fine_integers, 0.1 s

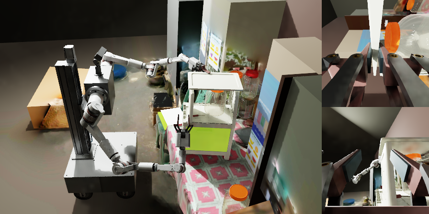R 629 -459 447, 8 77 63, 99 -10 0, 54. L 818 -146 574, 49 -87 0, 1 1 -100, 10. Base. Head -7 35. Camera 446 -1847 1467, 3 83 -56, 100 -3 0
62857,-45925,44681,-7355,-6636,-15489,5407,81845,-14641,57367,-4984,19360,-19220,968,0,0,0,-1300,6144

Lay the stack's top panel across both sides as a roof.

62841,-45902,44694,-7334,-6625,-15488,5468,81981,-14842,57179,-4961,19374,-19164,0,-10,-24,3,-1299,6150
